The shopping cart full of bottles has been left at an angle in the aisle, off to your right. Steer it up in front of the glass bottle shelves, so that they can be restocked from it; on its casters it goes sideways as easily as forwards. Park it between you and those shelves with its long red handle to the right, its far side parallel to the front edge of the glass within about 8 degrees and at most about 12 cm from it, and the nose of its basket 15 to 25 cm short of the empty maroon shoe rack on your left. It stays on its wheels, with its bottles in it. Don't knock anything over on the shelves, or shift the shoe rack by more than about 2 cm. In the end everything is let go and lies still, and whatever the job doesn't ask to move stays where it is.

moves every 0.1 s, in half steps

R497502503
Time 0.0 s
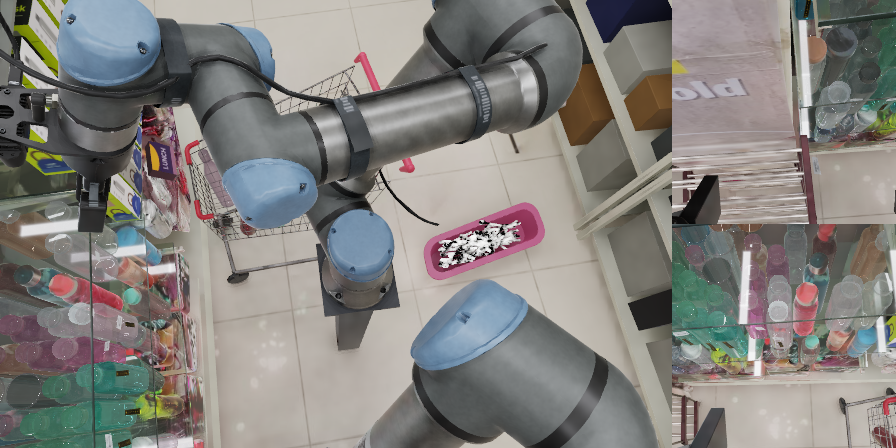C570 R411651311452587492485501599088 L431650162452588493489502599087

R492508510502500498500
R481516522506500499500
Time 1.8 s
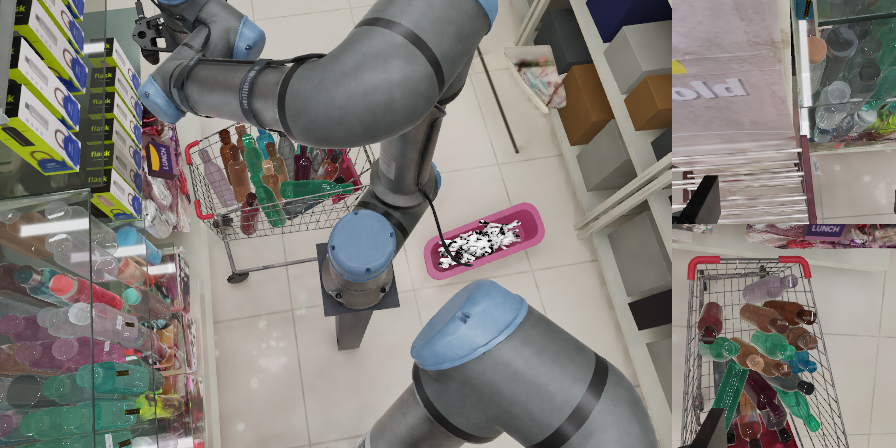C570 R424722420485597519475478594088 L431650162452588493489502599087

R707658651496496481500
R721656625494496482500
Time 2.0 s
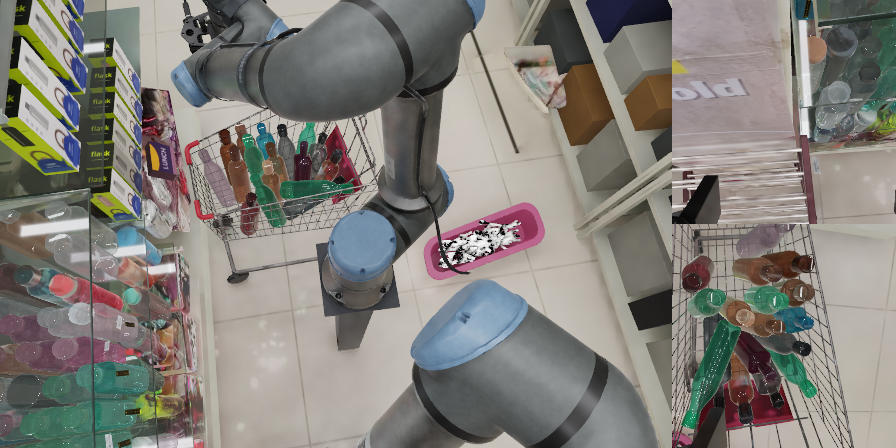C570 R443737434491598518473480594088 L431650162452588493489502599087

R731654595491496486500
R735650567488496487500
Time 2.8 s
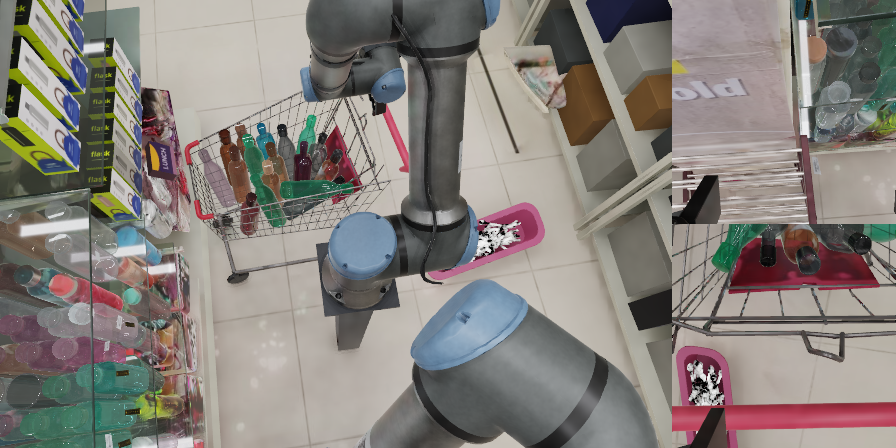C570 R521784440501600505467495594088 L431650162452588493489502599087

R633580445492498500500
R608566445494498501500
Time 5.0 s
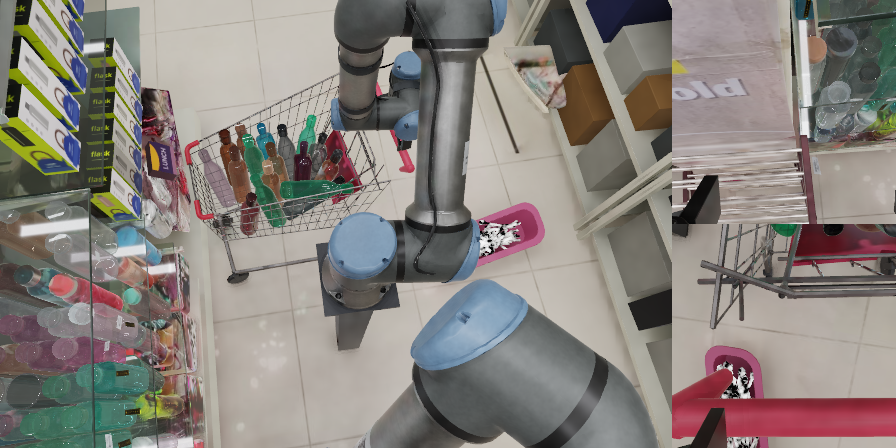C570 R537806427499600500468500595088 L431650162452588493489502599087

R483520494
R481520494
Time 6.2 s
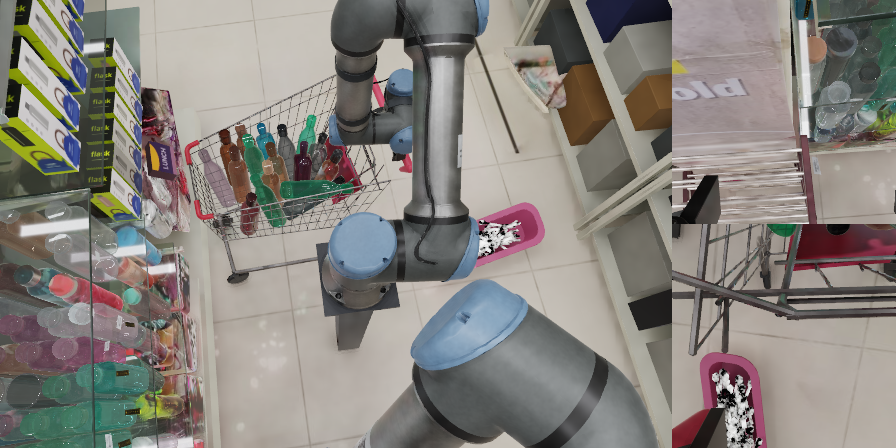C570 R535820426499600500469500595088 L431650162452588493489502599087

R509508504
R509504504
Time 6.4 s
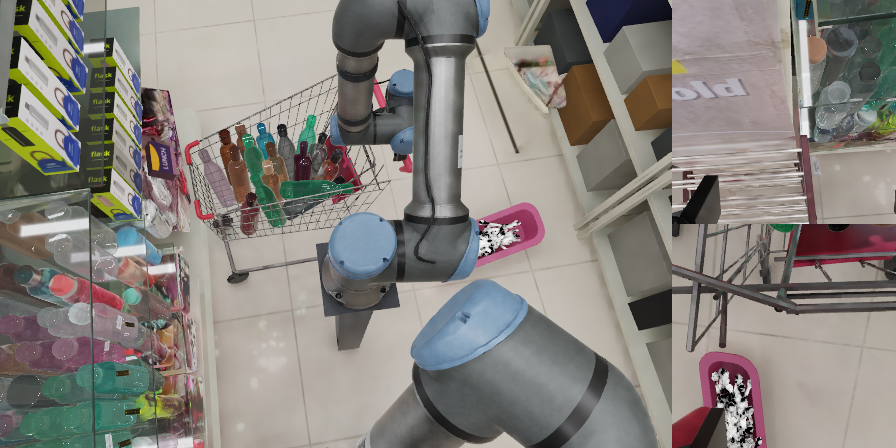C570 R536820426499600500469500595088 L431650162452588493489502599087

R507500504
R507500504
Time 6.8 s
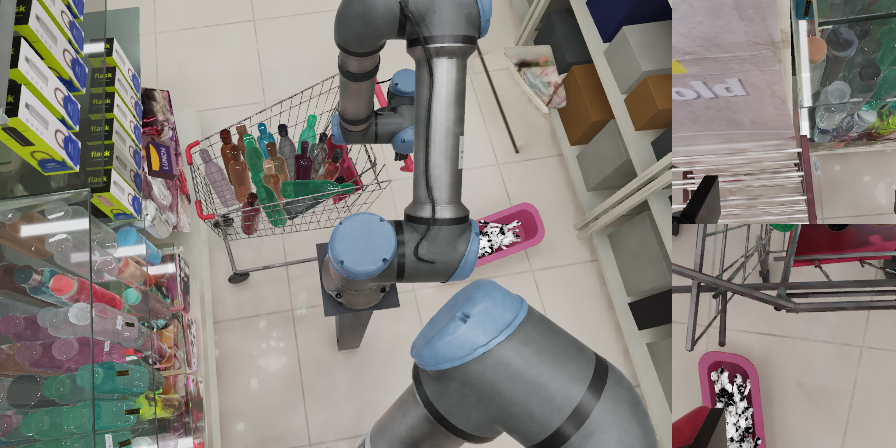C570 R537820427499600500469499595088 L431650162452588493489502599087

R507500506
R509500508
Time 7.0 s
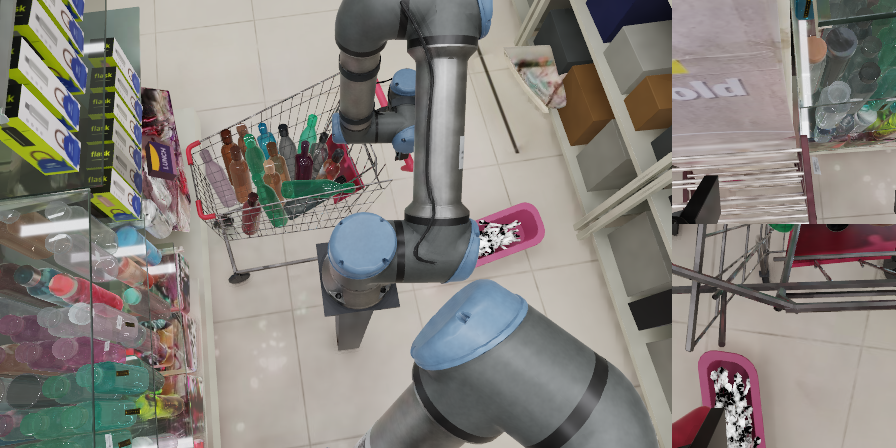C570 R537820427499600500469500595088 L431650162452588493489502599087

R510500510498498500500
R512500511
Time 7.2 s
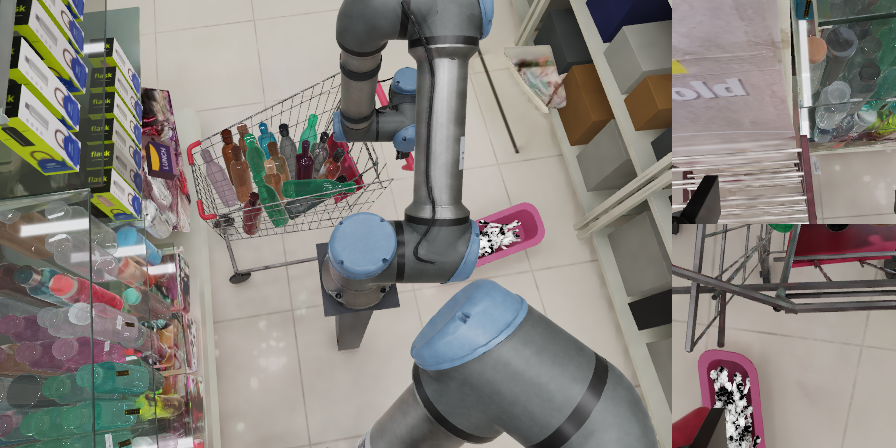C570 R538820428499600499468500595088 L431650162452588493489502599087

R514500513500496500500
R513498515
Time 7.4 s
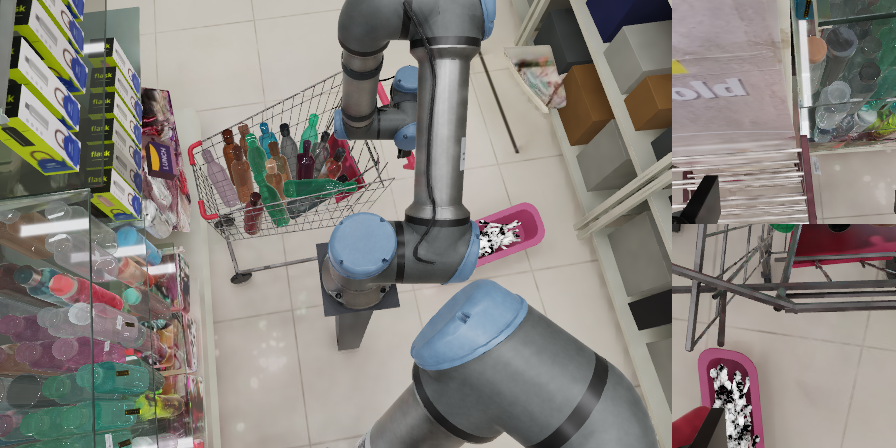C570 R539820429499600499467500594088 L431650162452588493489502599087

R517498518
R517500518500498498500
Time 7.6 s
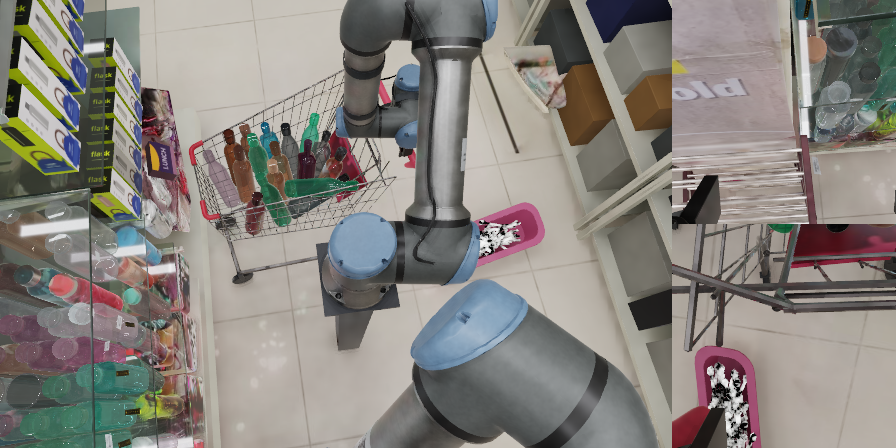C570 R540820430499600500467500594087 L431650162452588493489502599087

R520500521500496498500
R522500523500494498500
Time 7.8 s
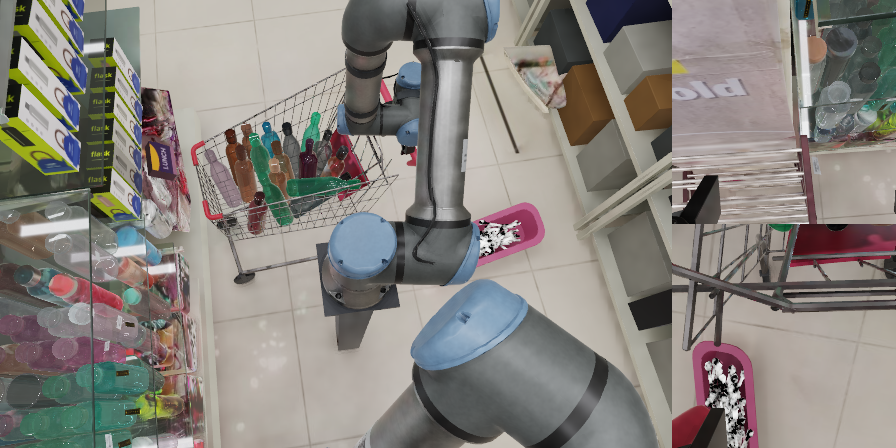C570 R542820432499600500465500594087 L431650162452588493489502599087

R523500525
R523500527500494500500
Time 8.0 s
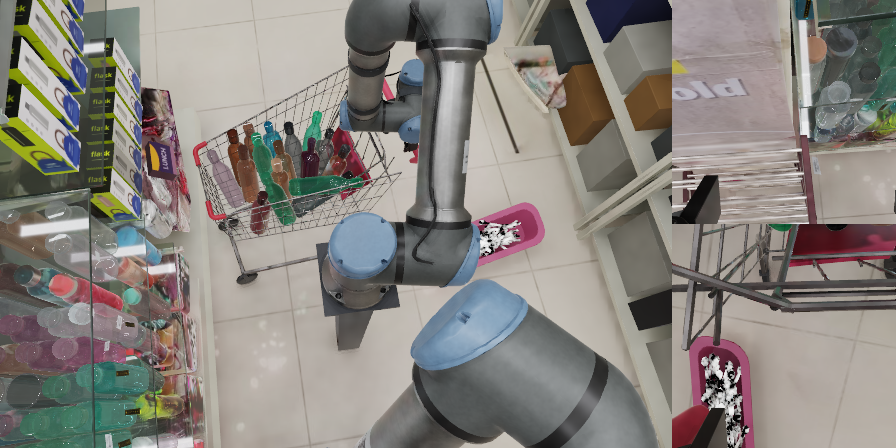C570 R544820435499600500464500593087 L431650162452588493489502599087

R523500525
R523498525500494500500
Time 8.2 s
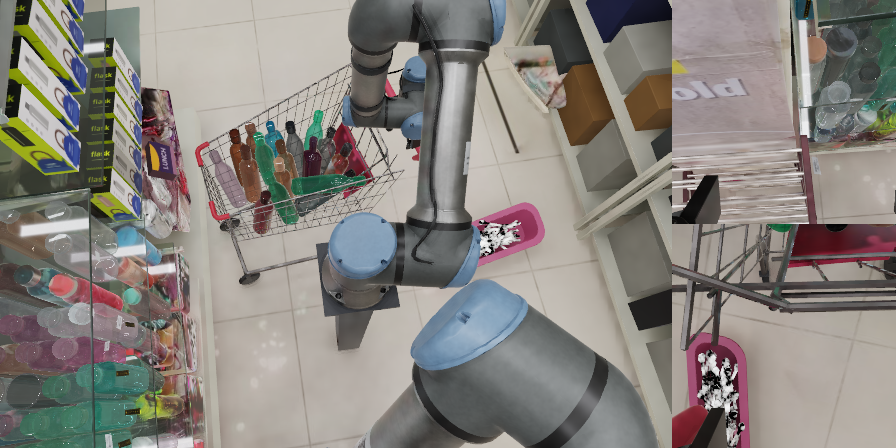C570 R546820437499600500462500593087 L431650162452588493489502599087

R523500525
R521500527500494500500
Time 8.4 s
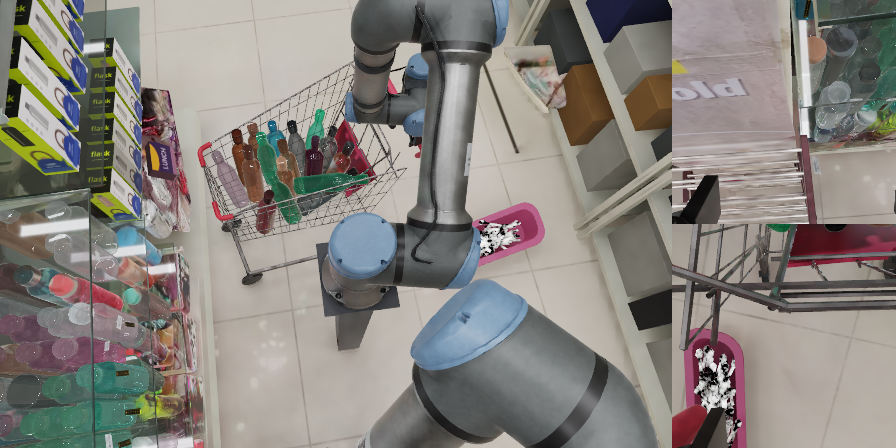C570 R548820439499600500461500592088 L431650162452588493489502599087

R521500527
R521498527500494500500
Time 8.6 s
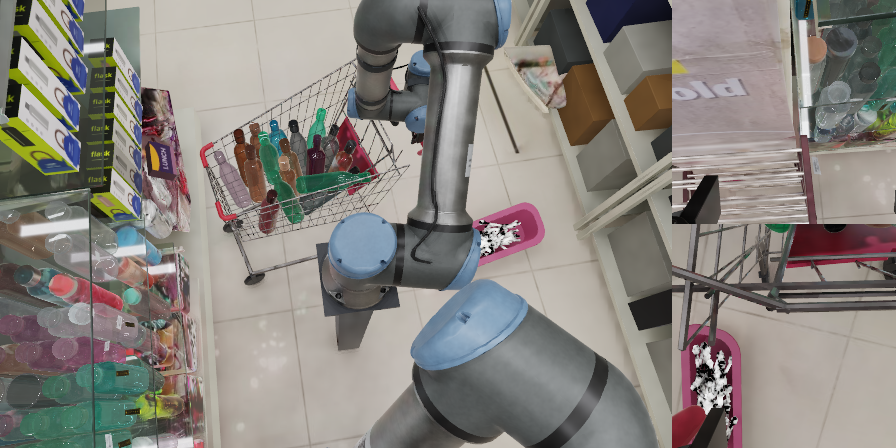C570 R549820441499600500459500591088 L431650162452588493489502599087

R523500527500494498500
R523500527500494498500
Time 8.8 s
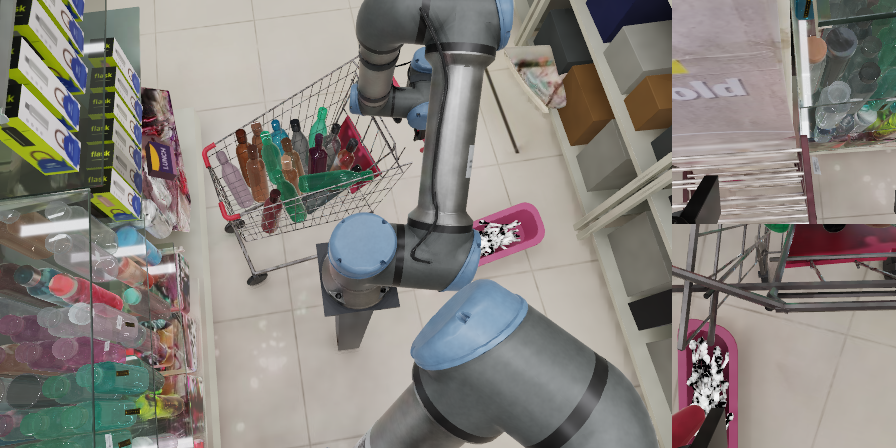C570 R551820444499600500457500590088 L431650162452588493489502599087

R523500527
R521500527500496500500
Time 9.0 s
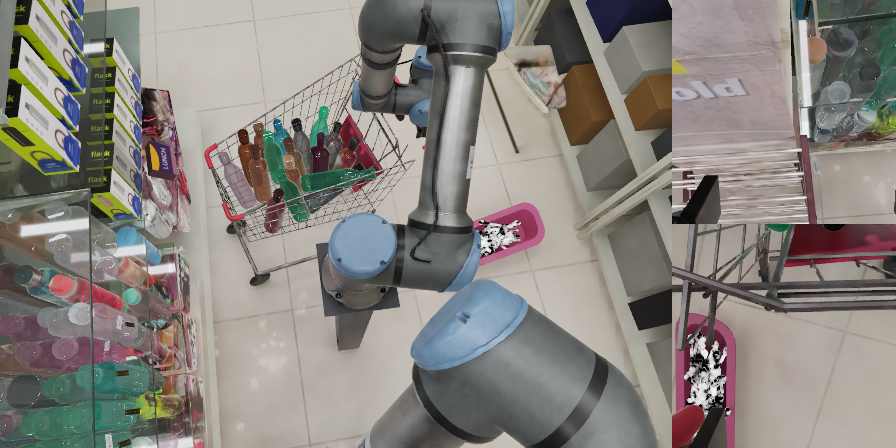C570 R553820446499600500456500590088 L431650162452588493489502599087

R521500527500494500500
R521500527500494500500
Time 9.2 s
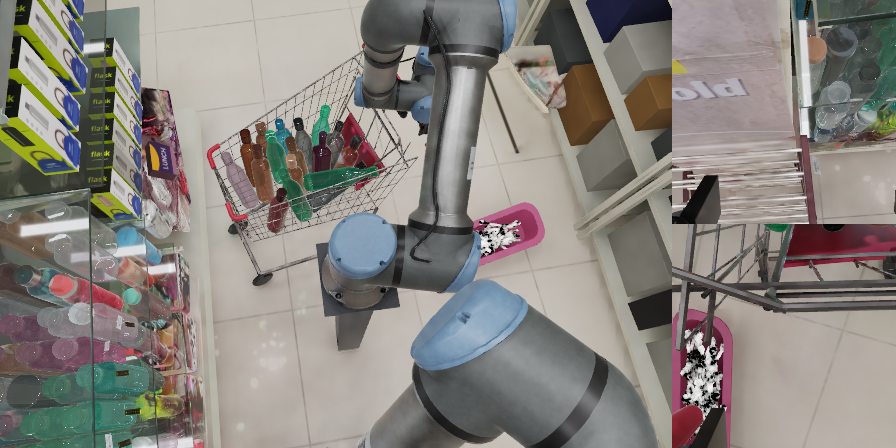C570 R555821449499600500455500589088 L431650162452588493489502599087

R519498527500494500500
R518498529
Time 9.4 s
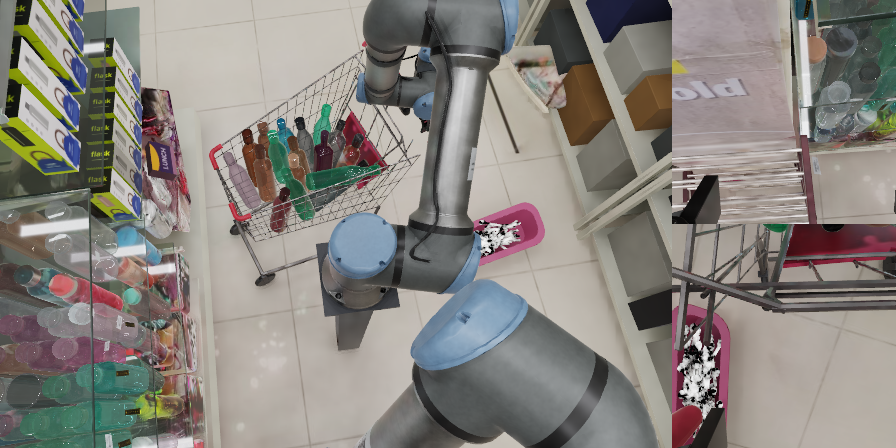C570 R556820451499600499453500588088 L431650162452588493489502599087

R518500529500494500500
R520500529
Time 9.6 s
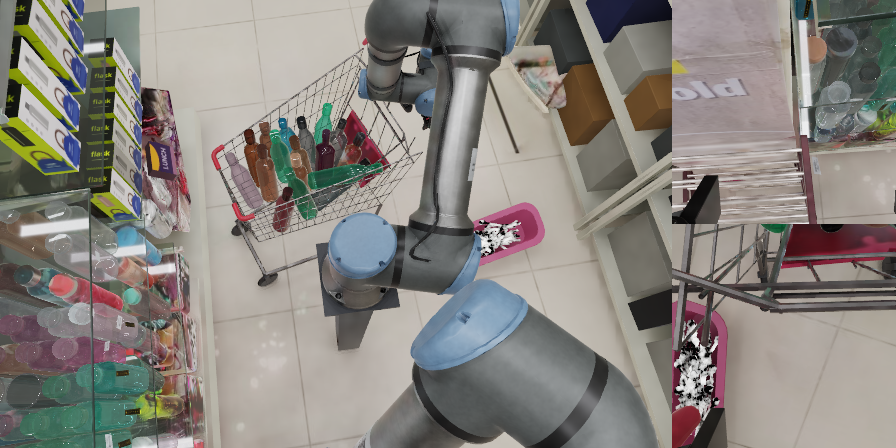C570 R558820453499600499452500588088 L431650162452588493489502599087

R520500529500494498500
R518498529
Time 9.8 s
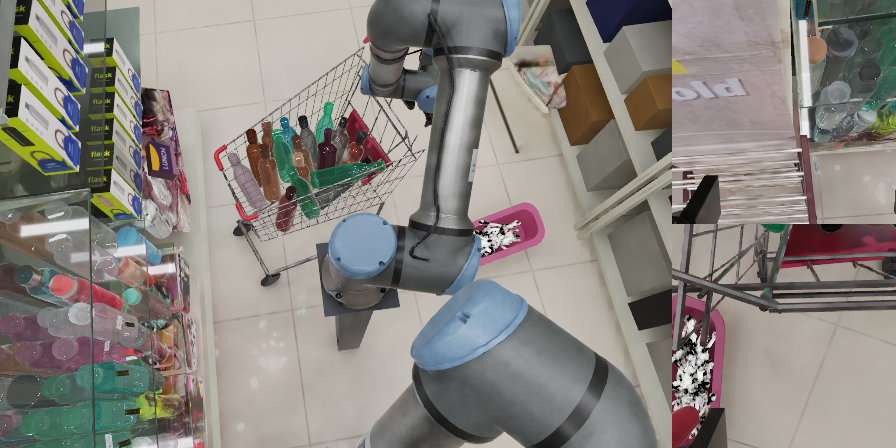C570 R559820456499600499450500587088 L431650162452588493489502599087

R518500529500494498500
R518500529
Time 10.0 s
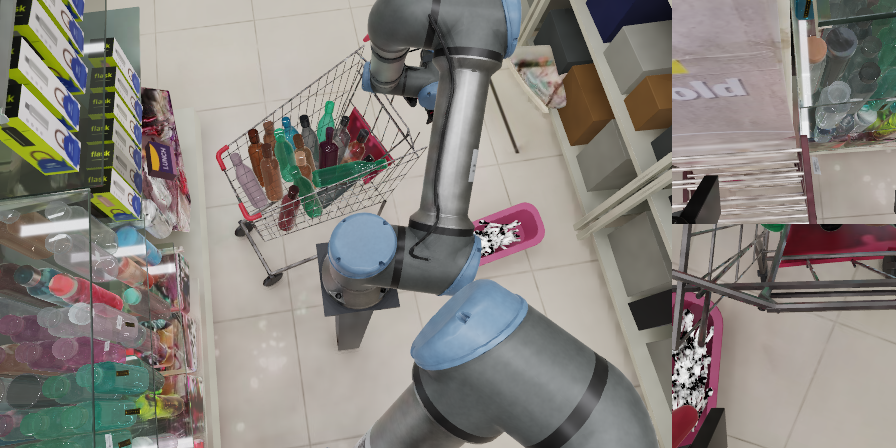C570 R561820458499600500449500586088 L431650162452588493489502599087

R520500531500494500500
R518498529
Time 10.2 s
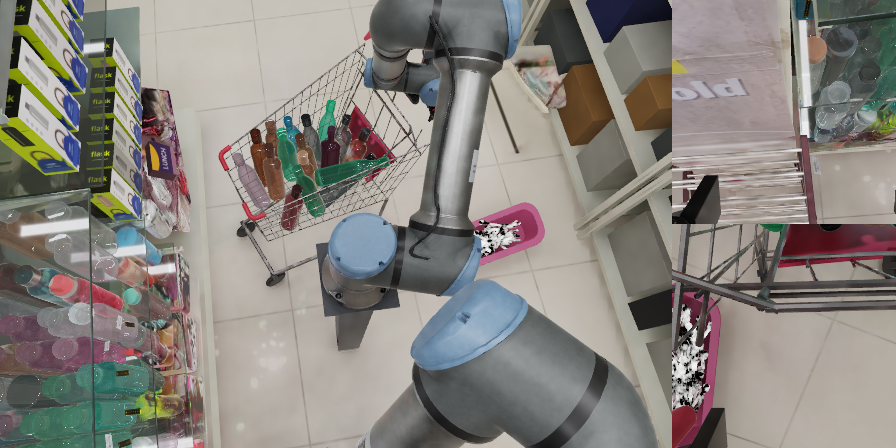C570 R562821461499600499448500585088 L431650162452588493489502599087

R518498530500494500500
R518500529
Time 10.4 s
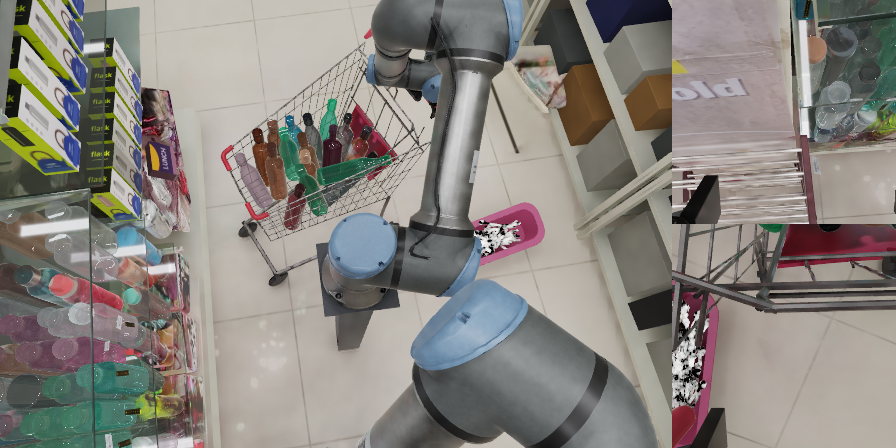C570 R564820463499600499446500584088 L431650162452588493489502599087

R518500530500494500500
R518500529
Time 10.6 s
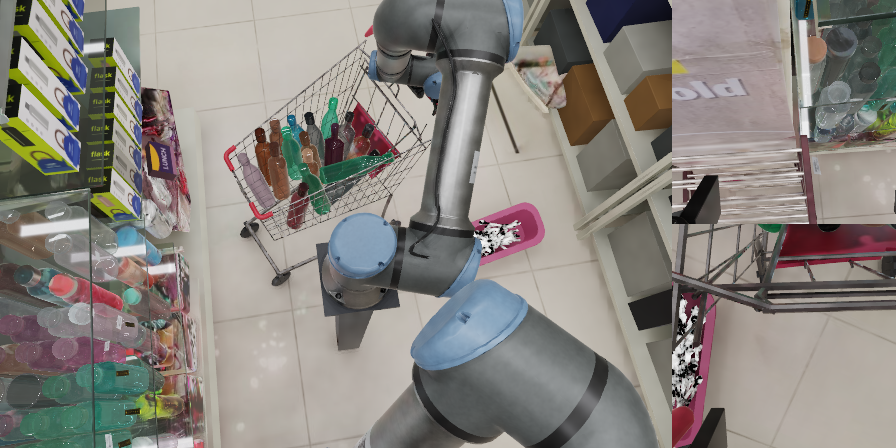C570 R565821466499600499445500583088 L431650162452588493489502599087

R516498530500494500500
R516498530
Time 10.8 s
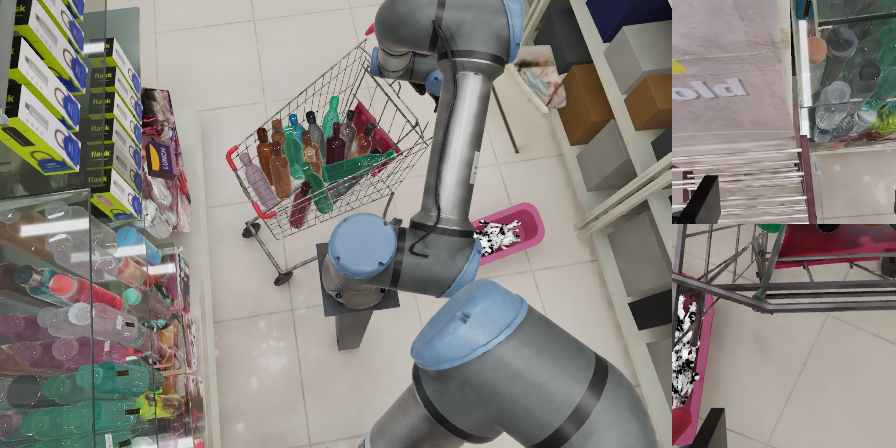C570 R566821469499600499444500583088 L431650162452588493489502599087

R516498530500494498500
R516500530500494498500
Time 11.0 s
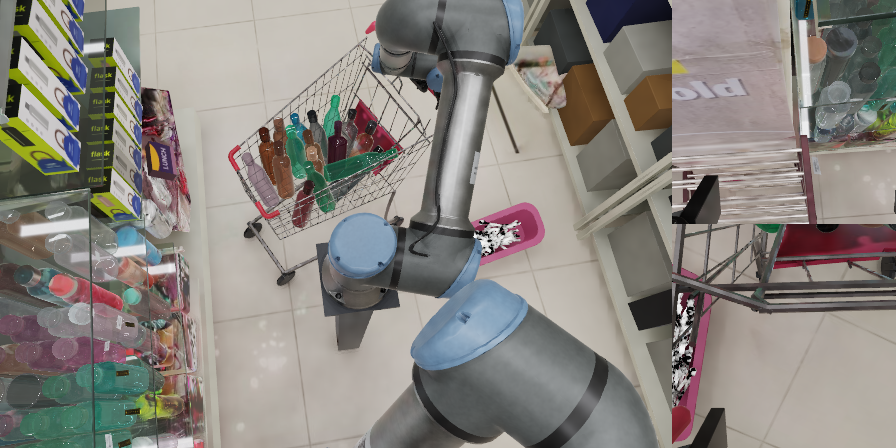C570 R568820471499600499442500582088 L431650162452588493489502599087

R516500530500494500500
R518500530500494500500
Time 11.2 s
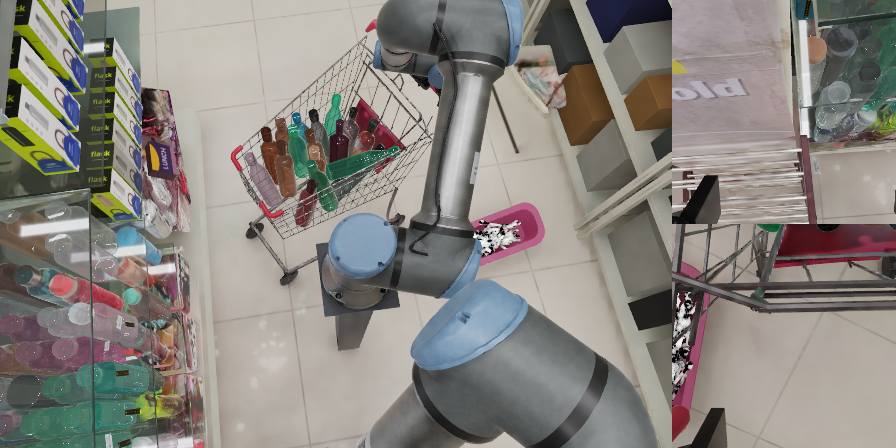C570 R569821474499600499441500580088 L431650162452588493489502599087

R516500530
R516500532500494498500
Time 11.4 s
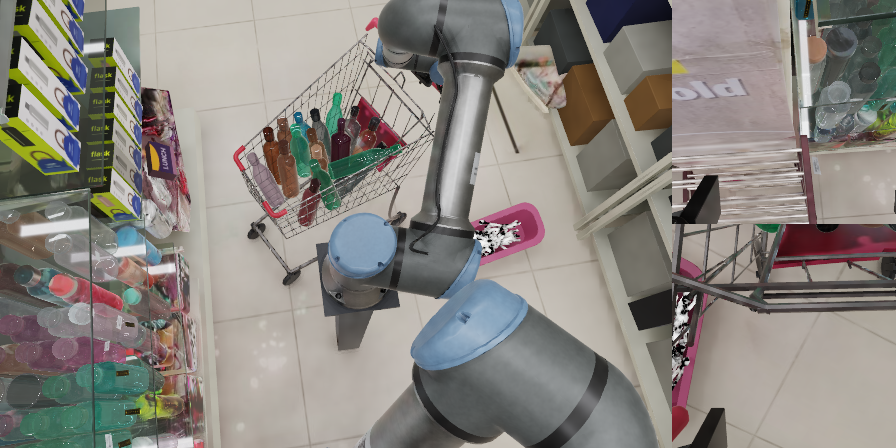C570 R570821477499600499439500580088 L431650162452588493489502599087

R514498532
R516498532500494500500
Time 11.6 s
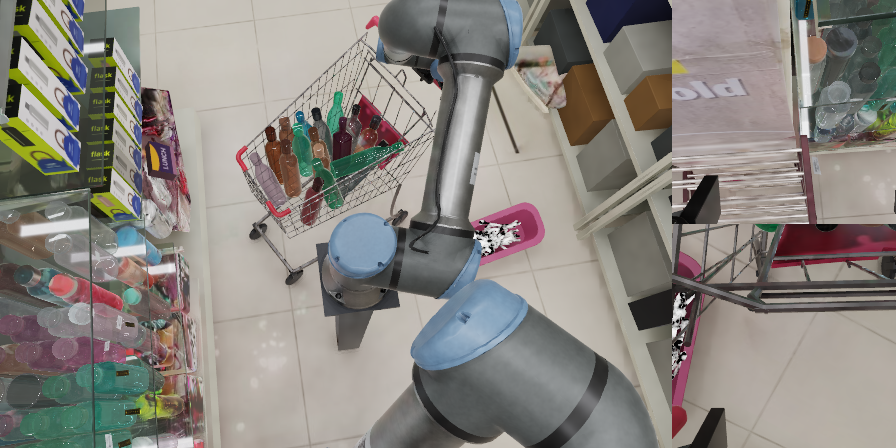C570 R571821479499600499438500578088 L431650162452588493489502599087

R516498530
R514498530502494500500
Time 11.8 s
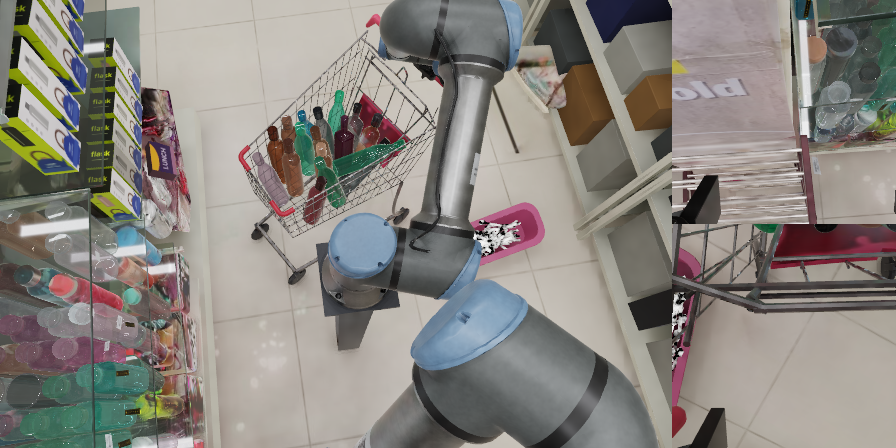C570 R573821482499600499437500578088 L431650162452588493489502599087

R511500525
R509500522
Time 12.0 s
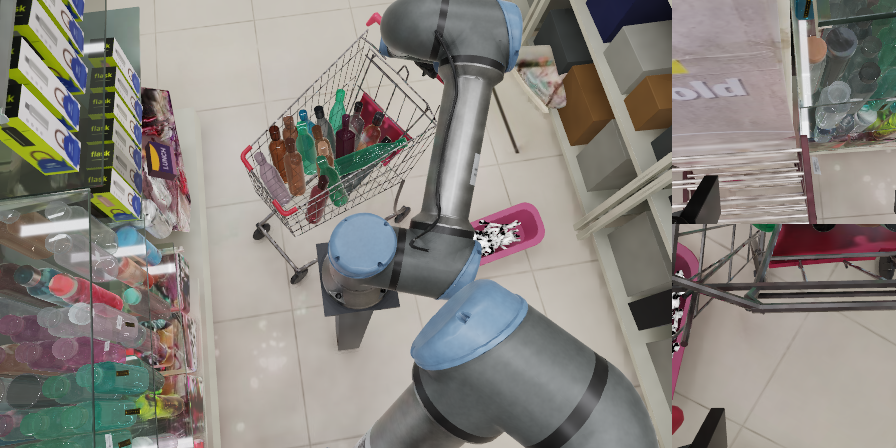C570 R573821484499600500436500577088 L431650162452588493489502599087

R510500521500498500500
R509498516
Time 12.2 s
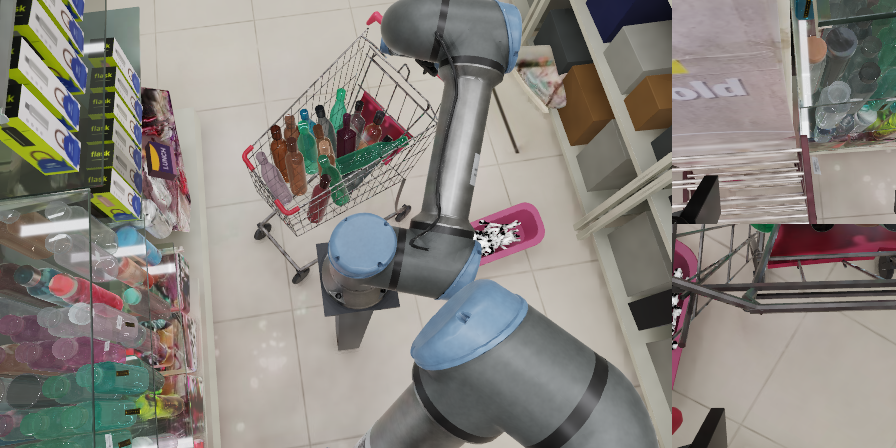C570 R574821486499600500435500576088 L431650162452588493489502599087

R507498514500496500500
R506500511
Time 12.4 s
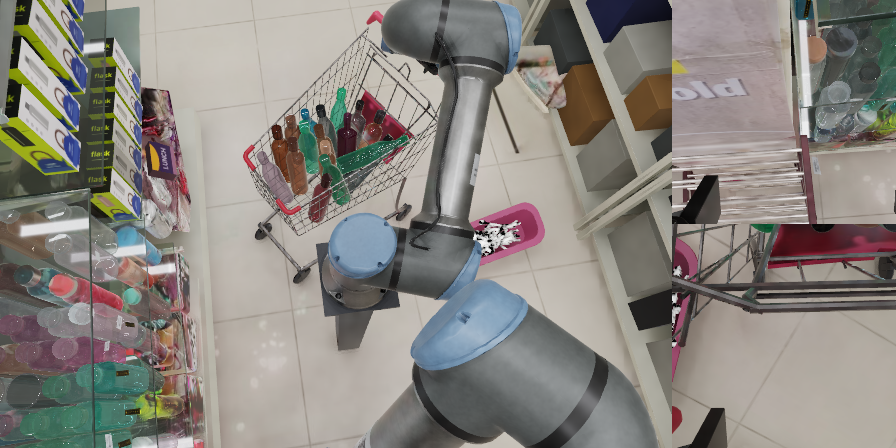C570 R575821487499600500435500576088 L431650162452588493489502599087

R506500511
R505500507
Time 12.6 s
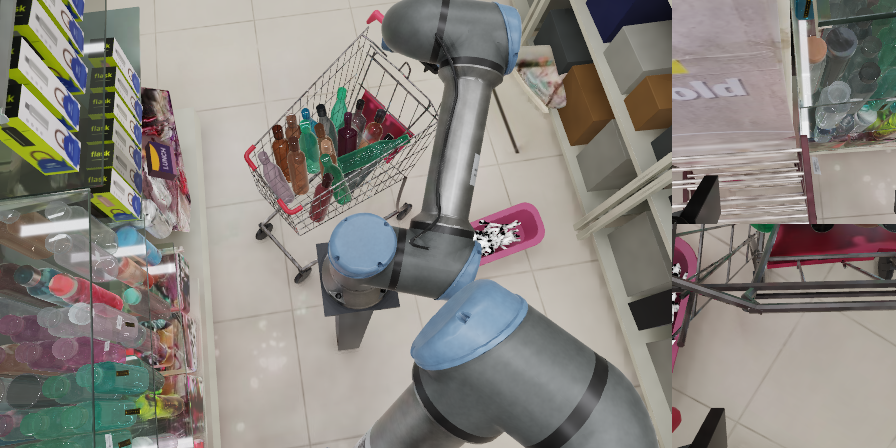C570 R575821488499600500434500575088 L431650162452588493489502599087

R503498503
R498496500
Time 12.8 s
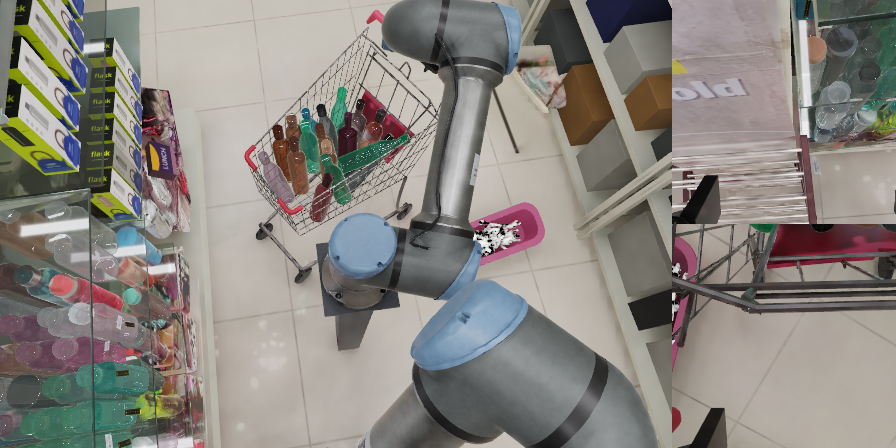C570 R575821488499600500434500575088 L431650162452588493489502599087

R497494497
R491484492
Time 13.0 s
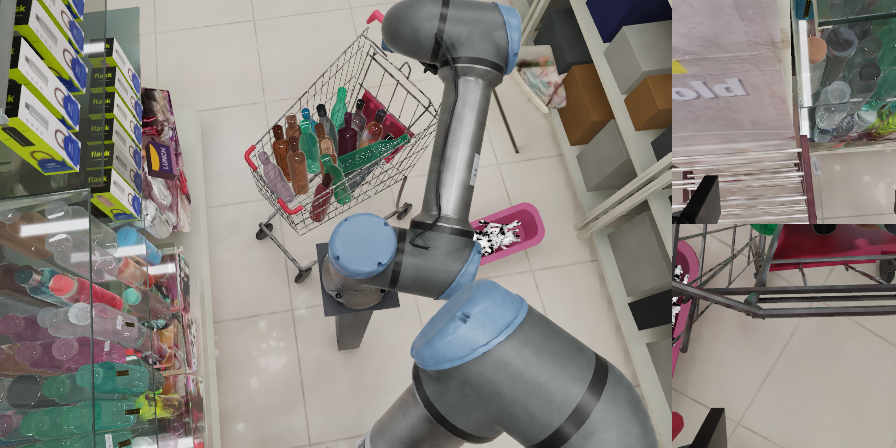C570 R575821487499600499434500575088 L431650162452588493489502599087

R489472494
R491464496
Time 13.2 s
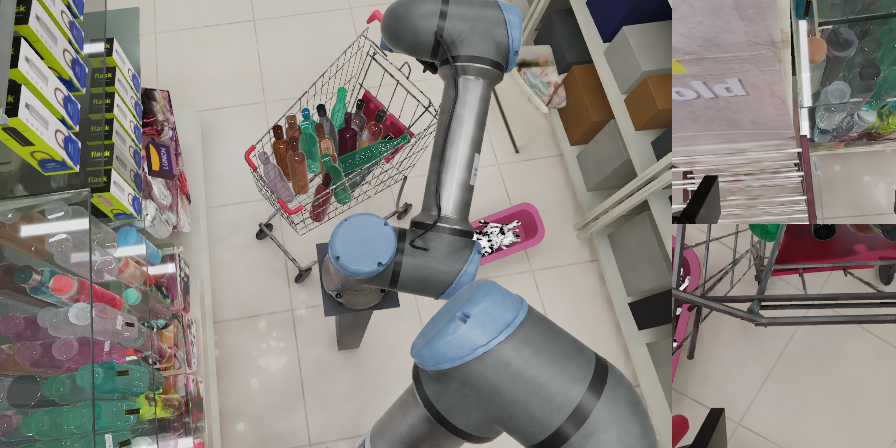C570 R574819486499600499434500575088 L431650162452588493489502599087

R494462501
R498460502
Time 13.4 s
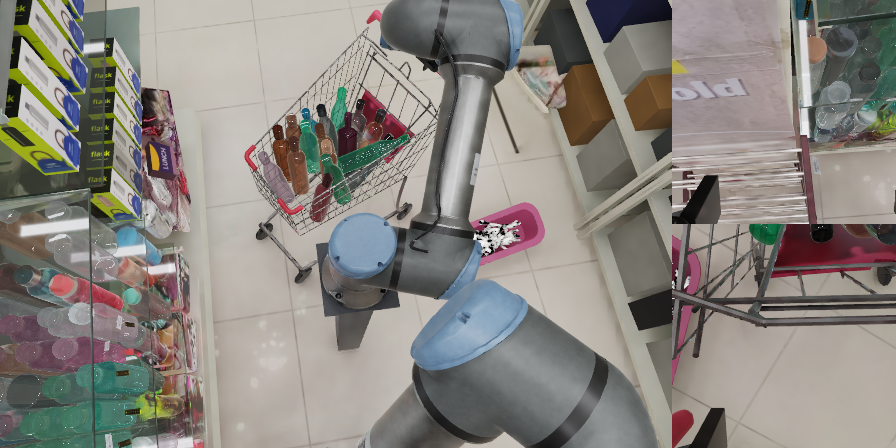C570 R573816486499600499434500575088 L431650162452588493489502599087

R498462500
R498466500
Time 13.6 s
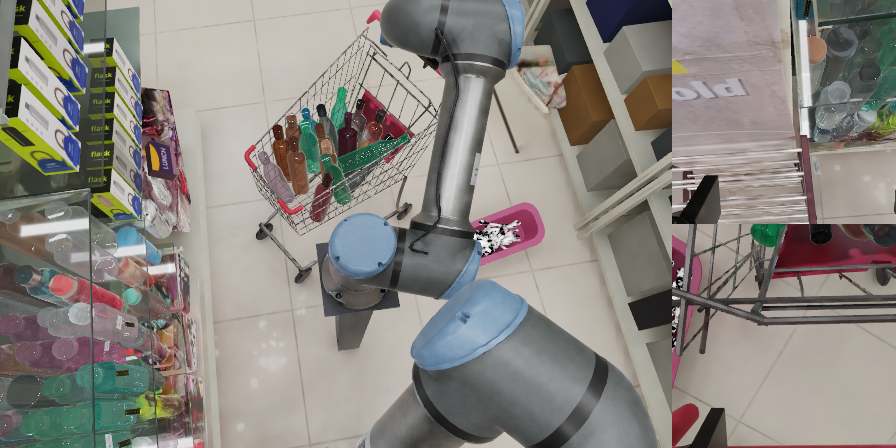C570 R573813486499600499434500575088 L431650162452588493489502599087

R500466502
R501464506
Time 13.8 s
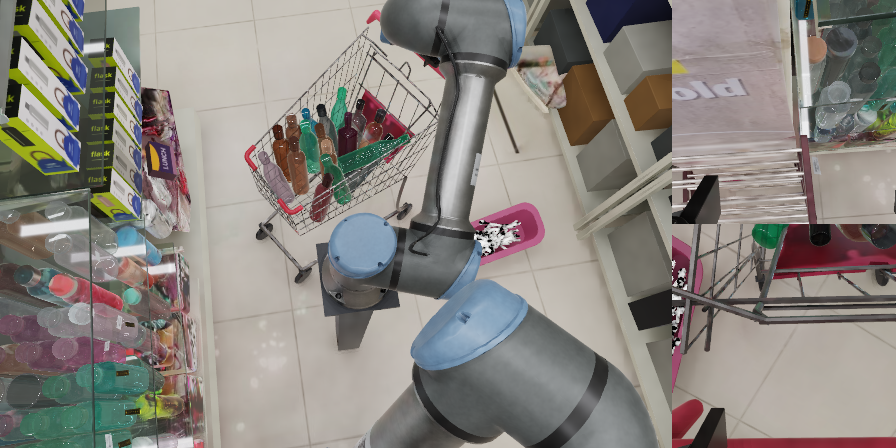C570 R573810486499600499434500575088 L431650162452588493489502599087

R505460507
R505460507
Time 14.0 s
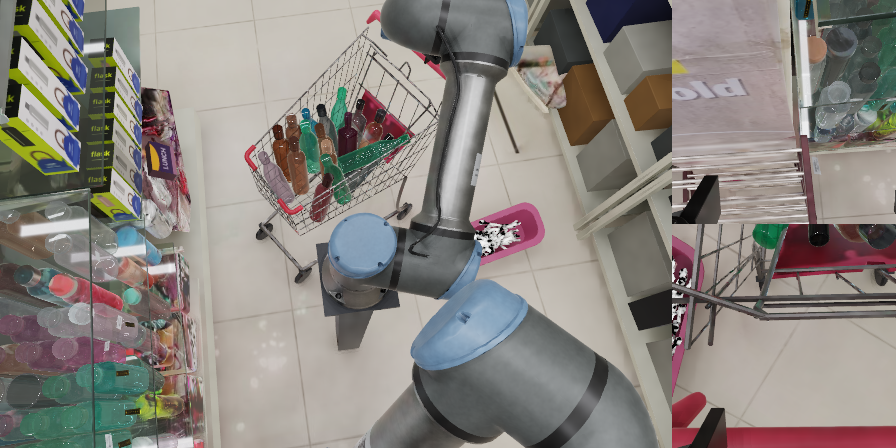C570 R573807486499600499434500575088 L431650162452588493489502599087

R507460508
R503472505
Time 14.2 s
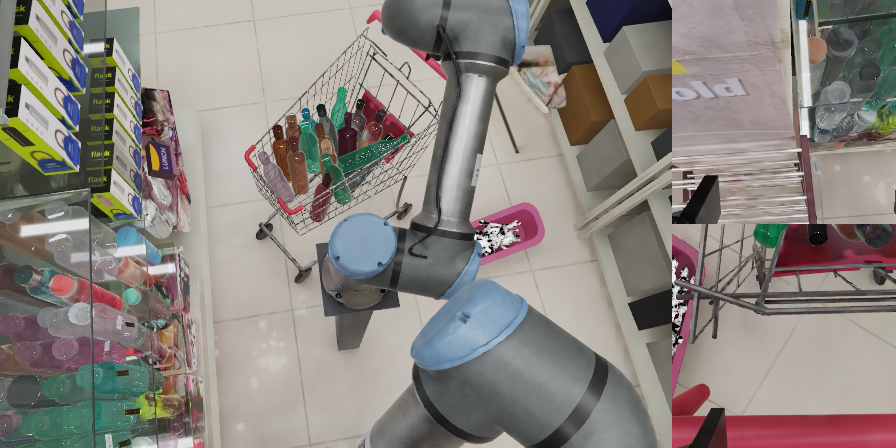C570 R573805486499600499434500575088 L431650162452588493489502599087

R503484505
R502492502
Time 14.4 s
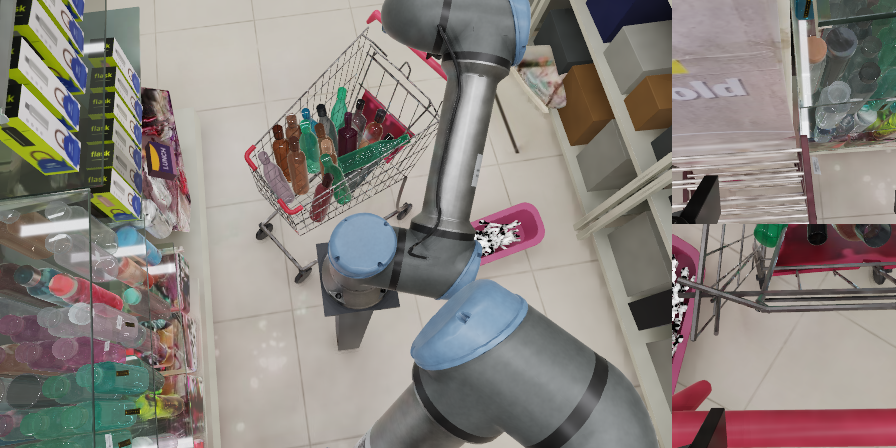C570 R574804487499600499434500575088 L431650162452588493489502599087

R502494502
R502494502
R502494502
R500494502
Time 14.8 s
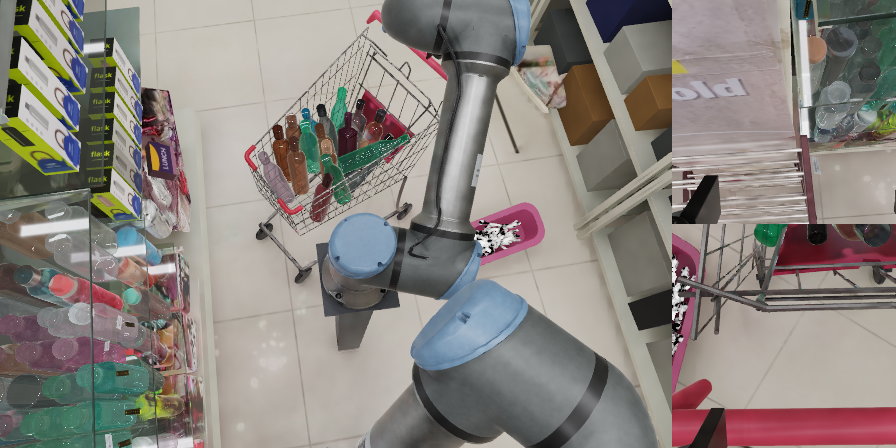C570 R574803487499600499434500575088 L431650162452588493489502599087

R500496502
hold
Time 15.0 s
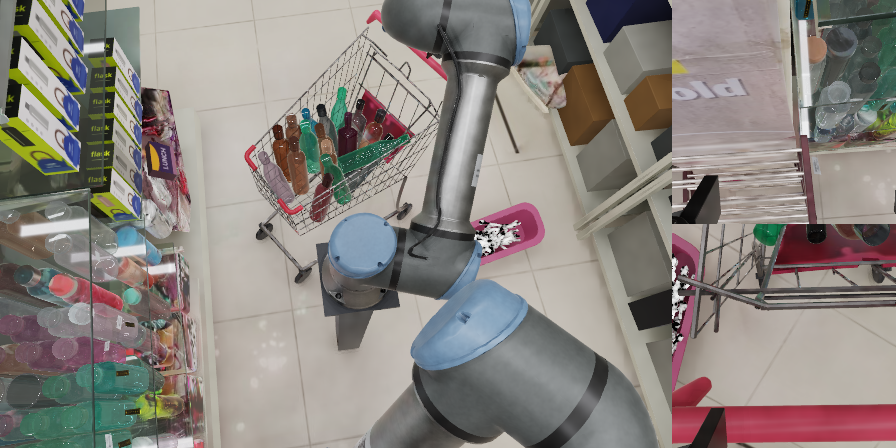C570 R574803487499600500434500575088 L431650162452588493489502599087

hold
hold
R494504527503500495500
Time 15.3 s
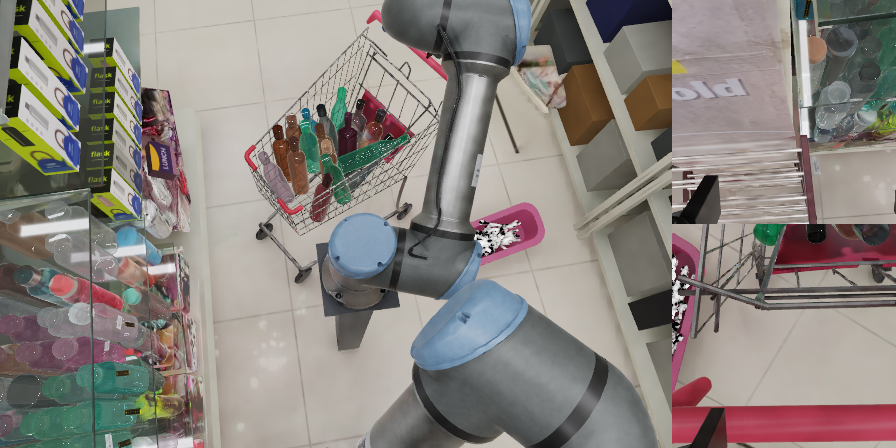C570 R574803487499600500434500575088 L431650162452588493489502599087

R476508593512498480500
R447512673524498464500
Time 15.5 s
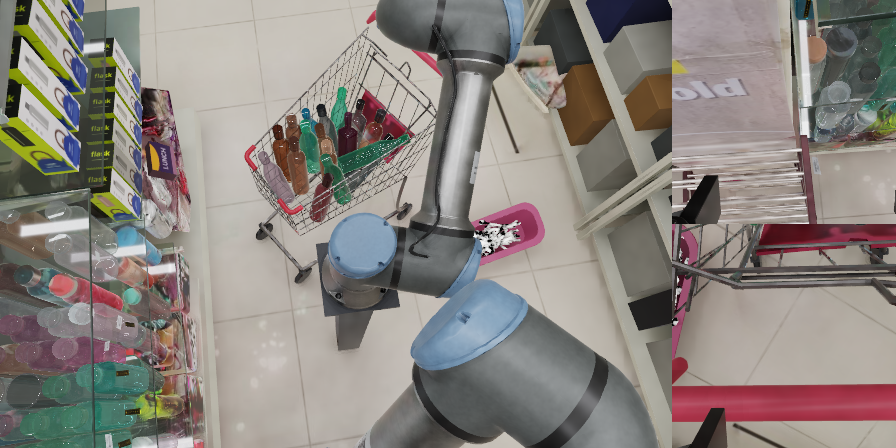C570 R571803497507600505434501575088 L431650162452588493489502599087

R415512713534500456500
R402504698537504461500
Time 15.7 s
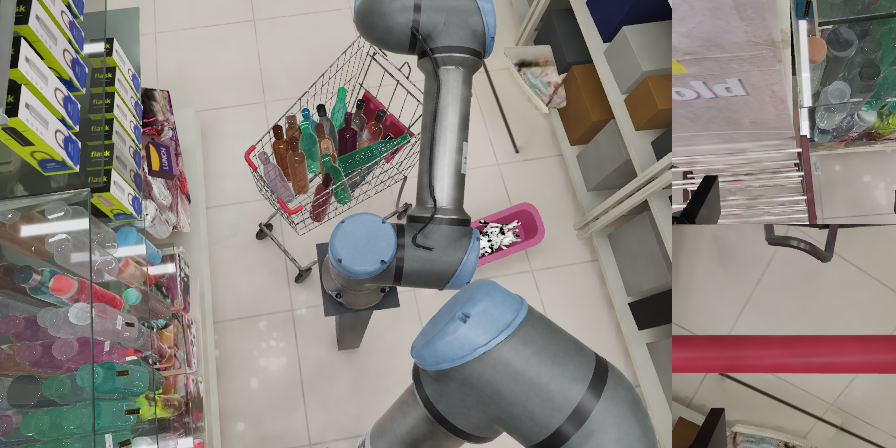C570 R563803517520597516434502575088 L431650162452588493489502599087

R420502634528504473500
R458502561515502489500
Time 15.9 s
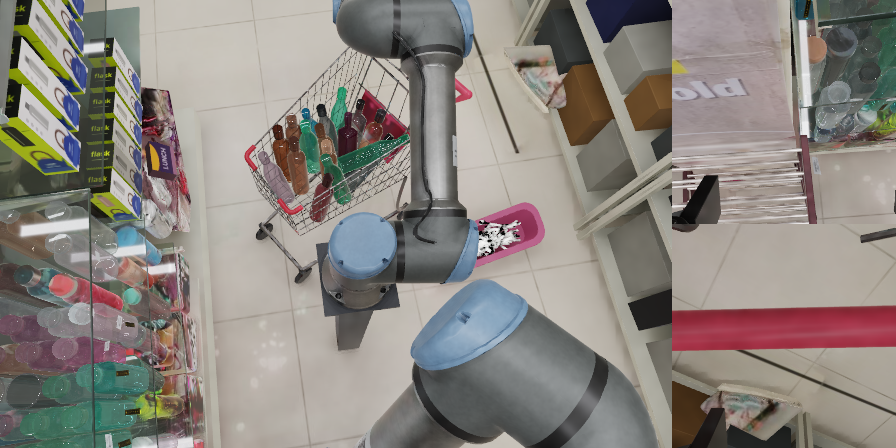C570 R557803529528593524435500576088 L431650162452588493489502599087

R489506514
R500506498
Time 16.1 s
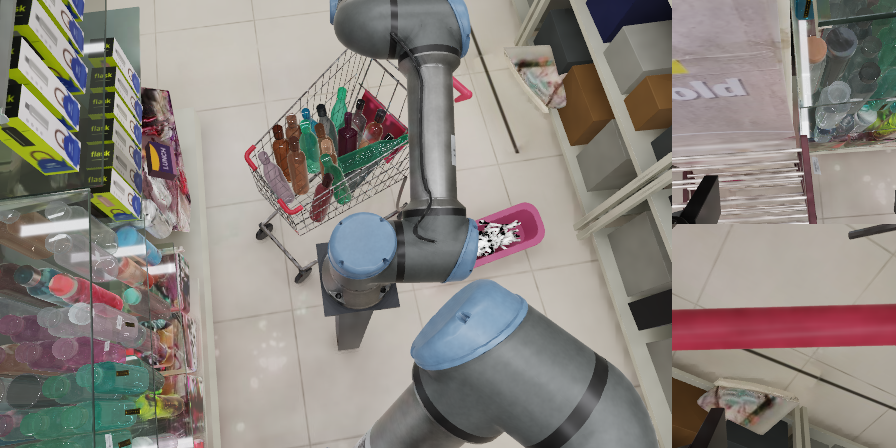C570 R556803530528593525435500576088 L431650162452588493489502599087

R502506498
R500506498
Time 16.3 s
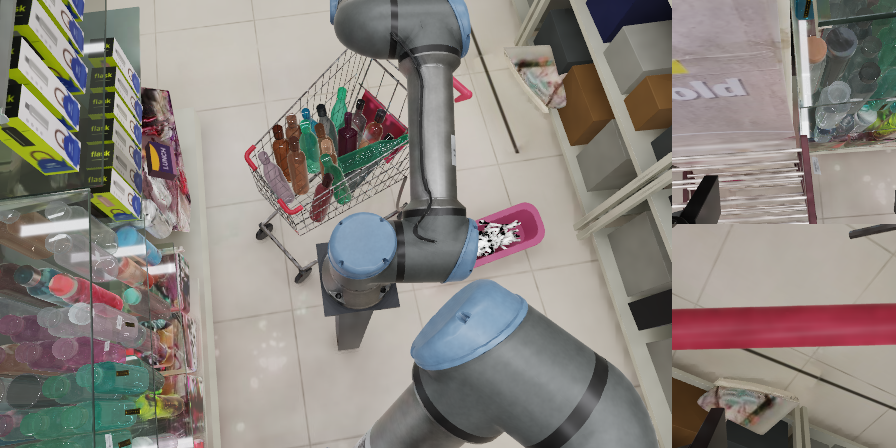C570 R556803530528593525435500576088 L431650162452588493489502599087

R500506498
hold
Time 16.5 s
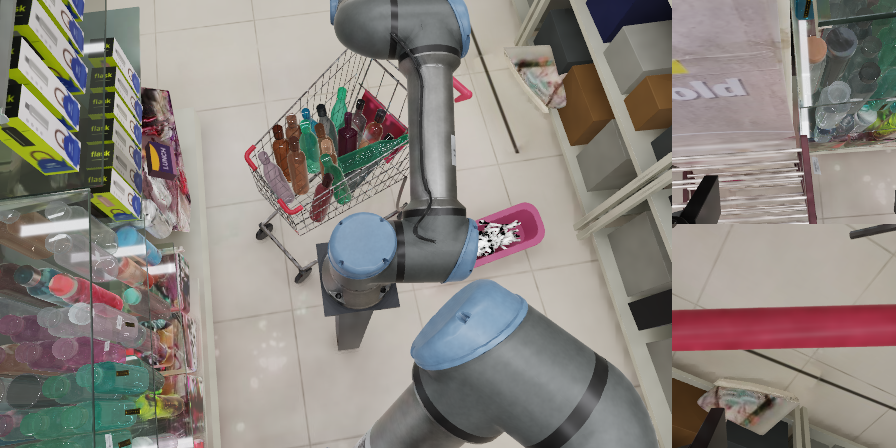C570 R556803530528593525435500576088 L431650162452588493489502599087

hold
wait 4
R496506509
